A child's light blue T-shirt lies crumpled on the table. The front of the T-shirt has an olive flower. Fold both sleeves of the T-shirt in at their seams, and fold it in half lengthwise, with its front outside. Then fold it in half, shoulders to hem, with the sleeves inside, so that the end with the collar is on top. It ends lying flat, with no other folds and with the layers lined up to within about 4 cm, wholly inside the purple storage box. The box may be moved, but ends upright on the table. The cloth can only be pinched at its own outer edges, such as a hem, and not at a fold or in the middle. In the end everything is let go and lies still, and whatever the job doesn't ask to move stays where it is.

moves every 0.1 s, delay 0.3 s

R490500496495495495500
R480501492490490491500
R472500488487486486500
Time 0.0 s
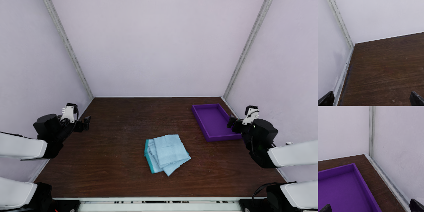C539 R608606360531512594595496470095 L389610369495524597599517501094

R466500487486483484500
R465507487483482482500
R466512487481482480500
R467509488482481480500
R467503489484481480500
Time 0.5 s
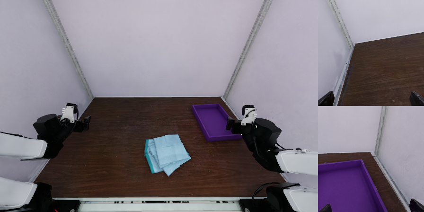C539 R601604357521517596597485481095 L389610369495524597599517501094

R467499490486480481500
R466499489487480481500
R467499489488479481500
R467498489489479481500
R468496489490479481500
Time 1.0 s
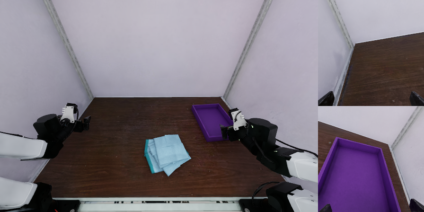C539 R589608352504535594593463509095 L389610369495524597599517501094

R468495489491478482500
R468494488492478482500
R469494488492478482500
R468495488493477482500
R468496488493477483500
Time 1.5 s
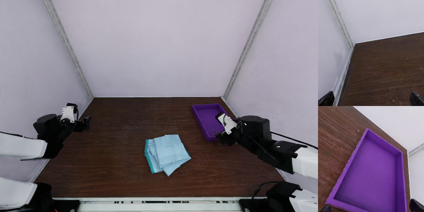C539 R577610347490549586577449538095 L389610369495524597599517501094

R469498488493477483500
R468497488493477483500
R468495488494476484500
R468495488494476484500
R468496487495476484500
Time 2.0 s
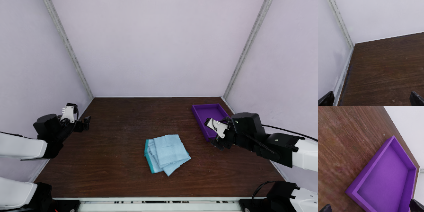C539 R565612342479562576552441562095 L389610369495524597599517501094

R468496487495475484500
R468497486495475485500
R469496487495475485500
R468496486495475486460
R468497486495474486460
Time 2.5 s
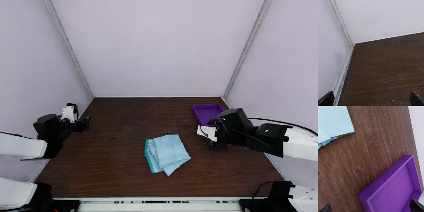C539 R555613338474572564523441577095 L389610369495524597599517501094

R468498485495474486460
R469498485495474486480
R468498484495474486486
R469498484495474487500
R469499483494473487500
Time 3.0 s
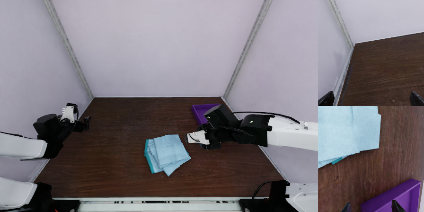C539 R542615333471583548486447584044 L389610369495524597599517501094

R470499483494473487500
R469500482494473487500
R470500481494473487500
R470502480493473487500
R471502480492473487500
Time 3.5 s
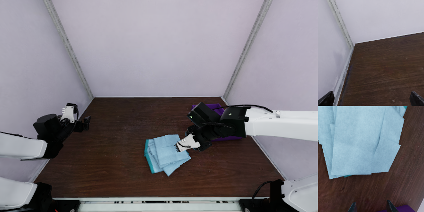C539 R532617329473590534457457579036 L389610369495524597599517501094

R471504479492472487500
R472506478491472487500
R473508477491472487500
R474509477490472487500
R474509476490472487500
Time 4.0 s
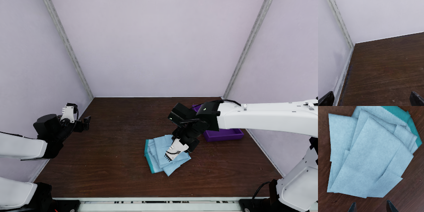C539 R518620323479596518427473563036 L389610369495524597599517501094

R475510476489472487500
R475511475488472487500
R479511475488474487500
R488507478490480490500
R493505478490482491500
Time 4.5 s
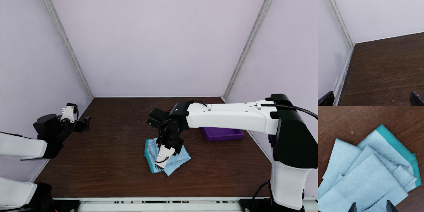C539 R506624319488599505410487541036 L389610369495524597599517501094

R496501480491484491500
R493500483492485493500
R496501483492487493500
R501502482492489493500
R501500484493490493500
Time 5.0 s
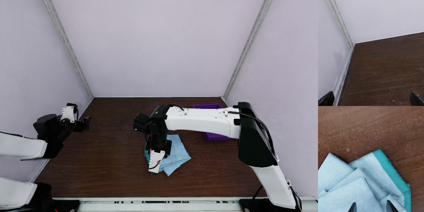C539 R496629315498600495402499519036 L389610369495524597599517501094

R499499485493491494500
R499499485494491494500
R500500484493491494500
R502499485494492494500
R504498486494494495500
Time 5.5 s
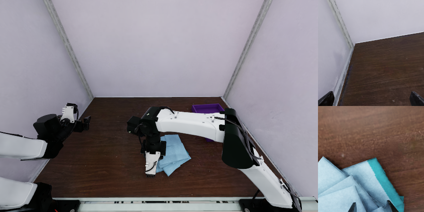C539 R493632313503600491400504509036 L389610369495524597599517501094

R507496487495496496500
R507495488496497496500
R506495489496497497500
R506495489496497497500
R505496491497498498500
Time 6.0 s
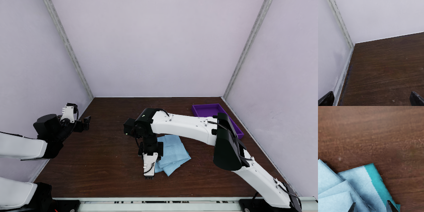C539 R491633312506599488400506504036 L389610369495524597599517501094

R503497493498498498500
R502498497
R501498499
hold
R500502501
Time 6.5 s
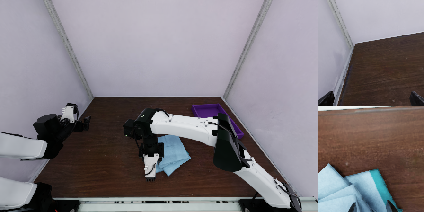C539 R493632309509599485400509501036 L389610369495524597599517501094

R500502501
R500502501
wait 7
R497507498500500502500
R494513494500500504500
R495512494500500504500
R490507492500499506500
R485498493501499509500
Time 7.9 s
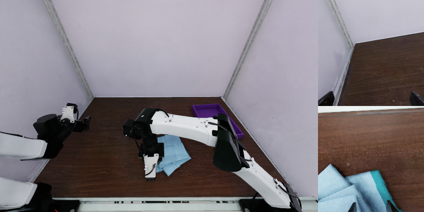C539 R493631309509598485400509500036 L389610369495524597599517501094

R485497492501500510500
R489494494501500508500
R489493497502501508500
R490496499502501507500
R492499499501501506500
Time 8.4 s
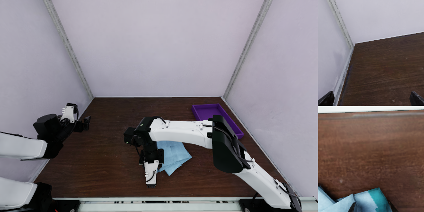C539 R493640306510598484400509498036 L389610369495524597599517501094

R492501499501501505500
R492503499501501505500
R494503499501501504494
R495503499501501504494
R494503500501501503500
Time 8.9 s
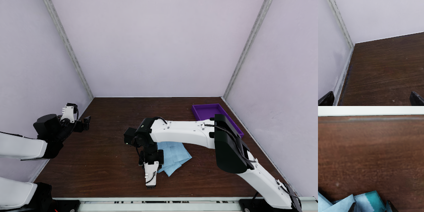C539 R492640305507598484400506498036 L389610369495524597599517501094

R495503500501501503500
R495503500502501503500
R495503500502501503500
R496503500501501502491
R496503500501501502491
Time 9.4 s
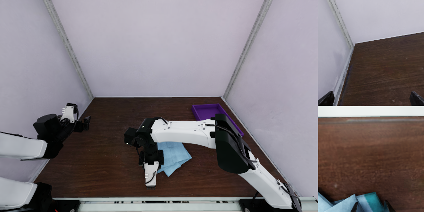C539 R491640305505599484400505498031 L389610369495524597599517501094

R496503500501501502494
R497503500
R497503500
R497503500
R497503500501501501477
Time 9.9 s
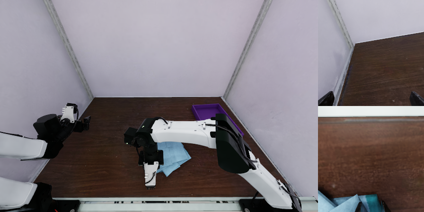C539 R491640305504599484400504498023 L389610369495524597599517501094

R498503500501501501477
R499503500501501501487
R499503500501501501487
R499503500501501500487
R500503500
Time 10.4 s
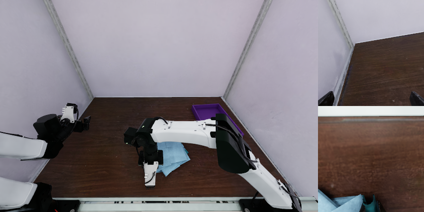C539 R491640305503599484400503498014 L389610369495524597599517501094

R500503500
R500503499
R500503500
R500503500
R500503500
R500503500
R500503500
R500503500501501500514
R500503500501501500511
R500503500501501500509
R500503500
R500503500
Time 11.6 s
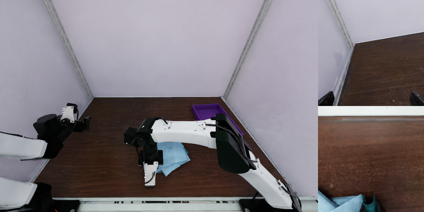C539 R490640305503599484400502498020 L389610369495524597599517501094

R500503500
R500500501
R500498502
R500495502
R500493503
R499493503501501500476
R499494503501501500476
R498494503501501501486
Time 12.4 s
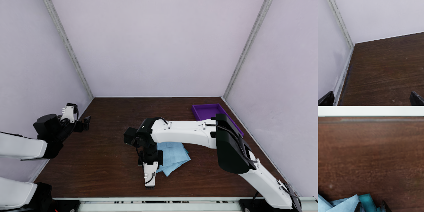C539 R490640305503599484400502498024 L389610369495524597599517501094

R499495503501501500485
R499495503501501500485
R499495503
R500496503
R501497502
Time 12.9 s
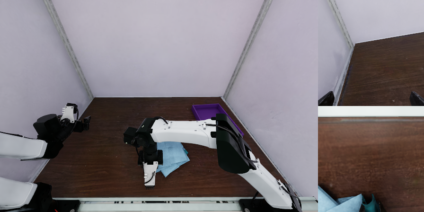C539 R490639305502599484400502498015 L389610369495524597599517501094

R502499502
R501499502
R500500502
hold
hold
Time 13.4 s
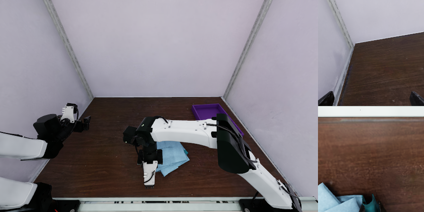C539 R490638306502599484400502498015 L389610369495524597599517501094

hold
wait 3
R499500500500500500514
R498500500500500500507
R498502500500500500506
R499504499
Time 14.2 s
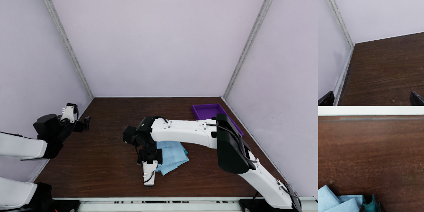C539 R490638306502599485400502499015 L389610369495524597599517501094

R500505499
R499507499
R499507499500500500478
R499506499500500501478
R499505499500500501485
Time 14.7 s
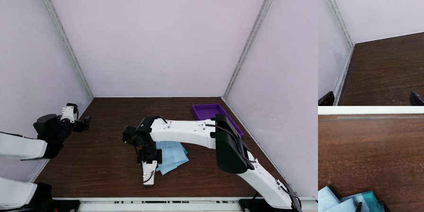C539 R489639306503599485400502499022 L389610369495524597599517501094

R499504499500500501485
R500504499500499500485
R500504499
R501504499
R501504499
R501503499
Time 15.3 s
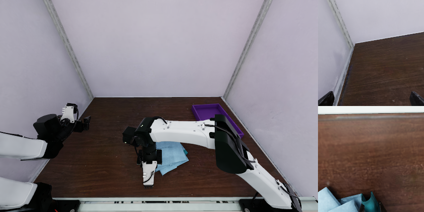C539 R489639306503599485400503499016 L389610369495524597599517501094

hold
hold
hold
hold
R501484500496505501490 L508495493500505499500
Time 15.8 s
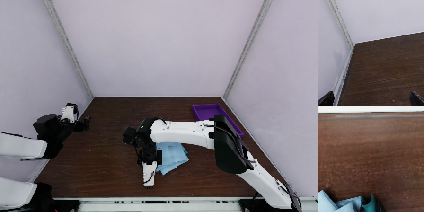C539 R489641306503599485400503499016 L389610369495524597599517501094

R502470501493509501490 L516489485501509498500
R501466502492511502490 L518488484501510497500
R501453501488514506490 L524484479501514496500
R505449502485517509488 L528488478499517495500
R506454501487515508488 L524497481497514496500
R505443501487516510488 L524497480497515495500
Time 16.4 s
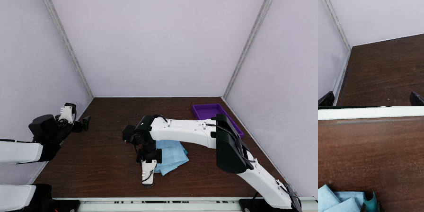C539 R489637306501598482400502503013 L392605366501521598599516496094

R505437499487517511490 L525500479495515495500
R505444496487515509490 L523501479495514495500
R506441498486517511490 L526495476497516495500
R507438499485519513490 L529495475496517494500
R506447497487516511490 L524501479495514495500
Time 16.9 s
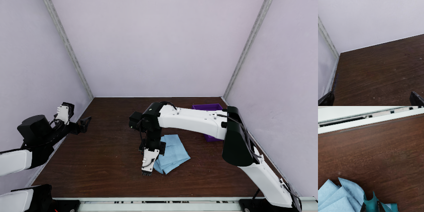C539 R490625308490595471402496519013 L400599360516519597597513481094

R505442498488517512490 L525500478495515495500
R504440499488518512490 L526500478495516495500
R504447497488516510490 L523499480495515495500
R506442500487519511490 L526493477496517495460
R508439501486521511490 L528489475497519494460
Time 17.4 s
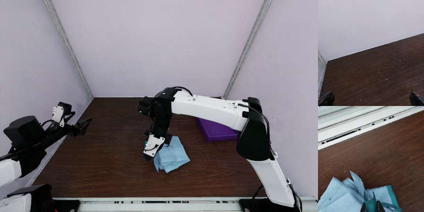C539 R492611311476591465408490537013 L407594353532517593594510466094

R508448499488517509490 L524489480497515495460
R509444500487519508490 L526485479498517495485
R510443501486521507490 L528479477499519495491
R511440502485524508490 L531476473499522494500
R512433505485526510490 L534473469500524494500
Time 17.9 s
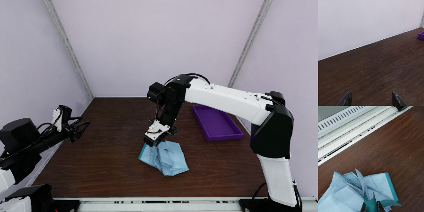C539 R494599313463585463417487555013 L415593345547518587587506452050

R511428505487527512490 L535474467499526494500
R511429503488528513490 L537475466499528494500
R510434503489528513490 L538475465498530494500
R508439505489528514490 L538474463498531494500
R507441508490528514490 L528479471499523495500
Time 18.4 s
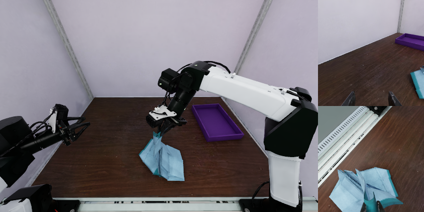C539 R499584317449579466438494578012 L424585337566514574574503433041

R507442510491528514490 L518486480498516496500
R507440511493528514490 L510493488498509497500
R509438512494528514490 L507494492498506498500
R511436514496529515490 L506495494498505499500
R514435518498530515490 L505495495498504499500
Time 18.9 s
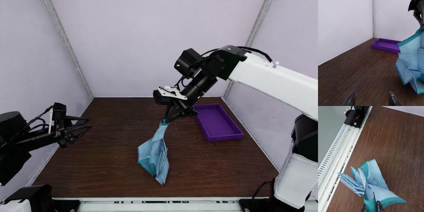C539 R503569319435572478467499594012 L434579328583510555556500417041

R515432520501529515490 L504495496499504499500
R515430520503528516490 L503496497
R512437518505523515490 L501499499
R514435518507522516490
R516431518509522517490
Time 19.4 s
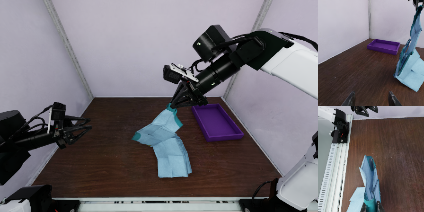C539 R507556322426567494495504600012 L435578327585510552552499415041

R515435517510519517490
R517432517512521518490
R519431517514523518490
R520427519516526519490
R521422519518527521490
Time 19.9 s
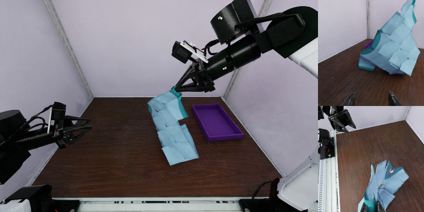C539 R511542328422561515521503598012 L435578326586510550551497414041

R522420518518527522490
R521419516518527522490
R517429512516521520490
R519431513516521520490
R520435513515521519490
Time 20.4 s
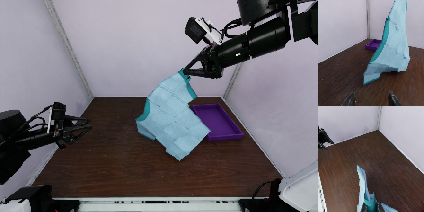C539 R517530334425551543547495588012 L435578326586510550551497414041

R518438510514518518490
R518435509515519519490
R516440510515519519490
R515445510514519518490
R513452508512515516490
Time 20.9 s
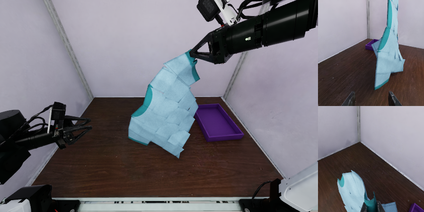C539 R521519338433540562564490576012 L435578326586510550551497414041

R514453507511513516490
R514454507511512516490
R512453505511512516490
R511454505511511516490
R511454504511511516490
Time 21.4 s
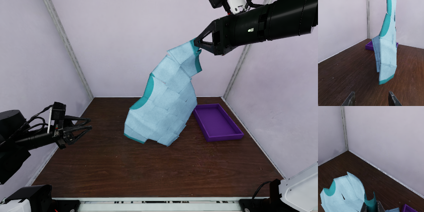C539 R524513340441531575575488564012 L435578326586510550551497414041

R512455505510511516490
R511457503509509516490
R510460502508507515490
R509464500508505514490
R508466499507504513490
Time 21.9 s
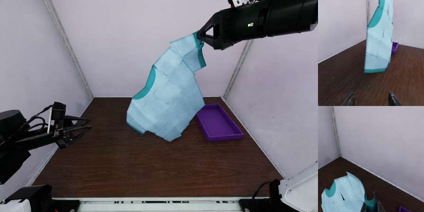C539 R526509342448525581582487556012 L435578326586510550551497414041

R507466498507503513490
R507468498507503513490
R506470498506502512490
R506475498505502510490
R506481497504501507490
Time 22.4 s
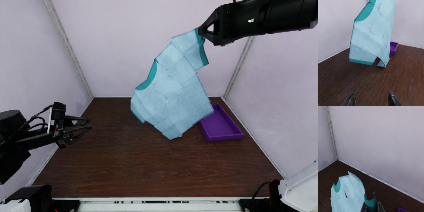C539 R526506343450522584584488553012 L435578326586510550551497414041

R505487498503500504490
R503494498
R502498498
R502500498
R501501499
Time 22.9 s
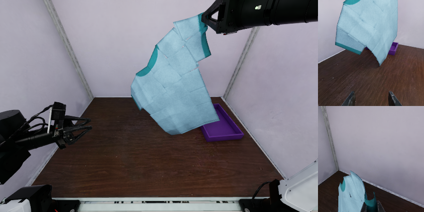C539 R527500343450513586586494551012 L435578326586510550551497414041

R500502499
R499503500
R498504501
R498504501
R498504501
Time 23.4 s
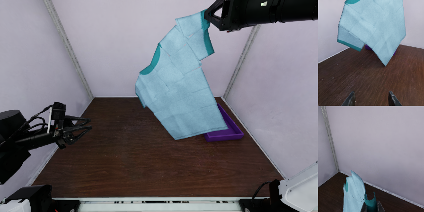C539 R528498342450511586586494551012 L435578326586510550551497414041

R498504501
R498504501
R498504501
R498504501
R498504501
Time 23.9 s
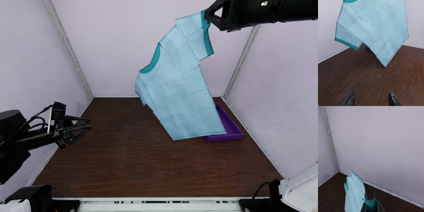C539 R528498342450511586586494551012 L435578326586510550551497414041

R498504501
R499504501
R499504501
R499503501
R499502500
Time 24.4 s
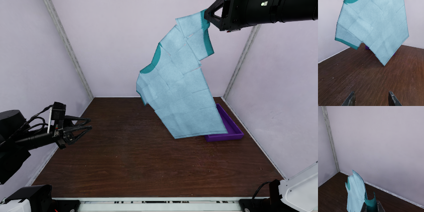C539 R528498342450511586586494551012 L435578326586510550551497414041

hold
hold
hold
hold
hold
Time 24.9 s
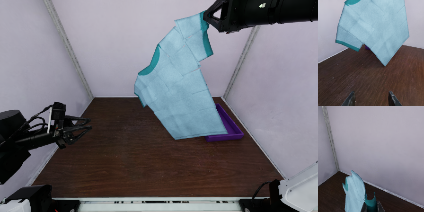C539 R528499342450512586586493551012 L435578326586510550551497414041

hold
hold
hold
hold
hold
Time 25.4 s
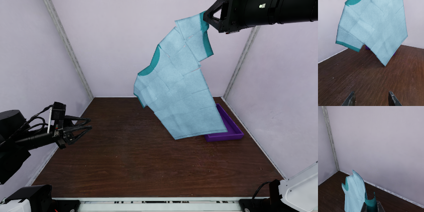C539 R528499342450513586586493551012 L435578326586510550551498414041

hold
hold
hold
hold
hold
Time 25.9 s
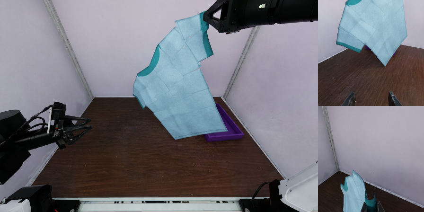C539 R528499342450513586586493551012 L435578326586510550551498414041

hold
hold
hold
hold
hold
